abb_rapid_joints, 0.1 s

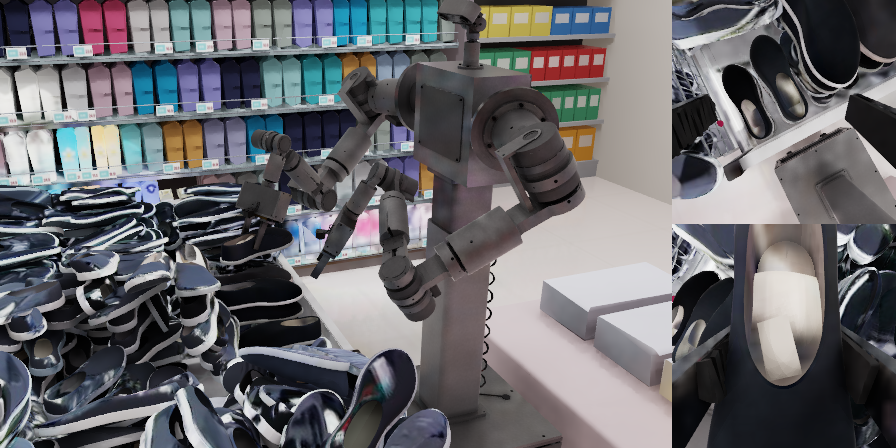R joints 139 -91 -100 -84 2 108 -2, 544 -134 342, 41 21 -89, 46 -89 0, 52. L joints 33 82 -12 -109 -33 106 -74, 409 88 341, 44 -23 -87, -46 -89 0, 96. Camera 943 1675 1068, -32 -88 -34, -94 34 0
T_ROB_R: MoveAbsJ [139.0,-90.8,-99.9,-84.3,1.8,108.4,-1.9], vmax, fine, tool0;
T_ROB_R: g_MoveTo 52.4;
T_ROB_L: MoveAbsJ [32.5,82.0,-11.9,-108.6,-32.6,106.4,-73.6], vmax, fine, tool0;
T_ROB_L: g_MoveTo 95.7;

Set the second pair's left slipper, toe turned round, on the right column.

T_ROB_R: MoveAbsJ [139.4,-91.5,-100.0,-84.0,-1.5,108.6,2.2], vmax, fine, tool0;
T_ROB_R: g_MoveTo 11.9;
T_ROB_L: MoveAbsJ [33.5,84.1,-11.8,-108.5,-30.8,110.6,-79.0], vmax, fine, tool0;
